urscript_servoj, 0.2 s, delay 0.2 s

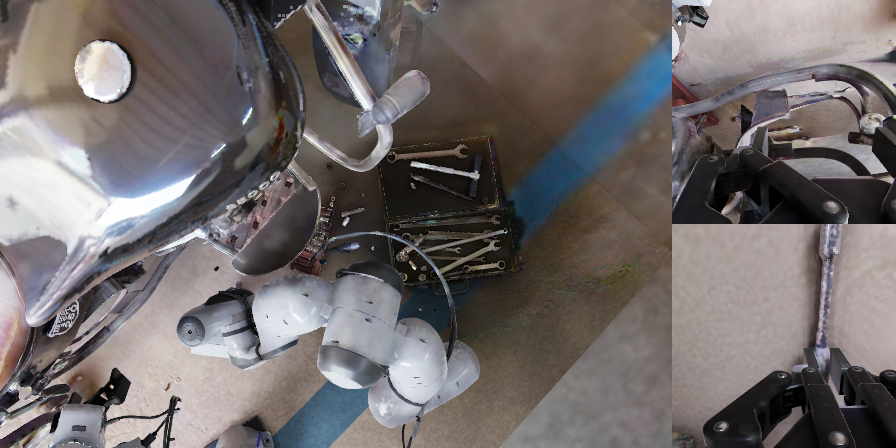R joints -1 30 44 -132 -46 141 114, 359 78 -7, 4 -12 -99, 59 81 -8, 18. L joints 4 -62 8 -160 3 126 6, 348 323 367, 47 1 -88, -2 100 0, 89. Camera 314 -201 1399, 8 -6 -100, -50 -87 1
servoj([-0.0255, 0.5186, 0.7613, -2.3011, -0.8087, 2.4696, 1.9843]) # right
rq_move(204) # right
servoj([0.0757, -1.0892, 0.1326, -2.7931, 0.0533, 2.1942, 0.1046]) # left
rq_move(1) # left

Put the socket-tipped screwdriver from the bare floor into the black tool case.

servoj([-0.0340, 0.5272, 0.7649, -2.3062, -0.8033, 2.4871, 1.9687]) # right
rq_move(175) # right
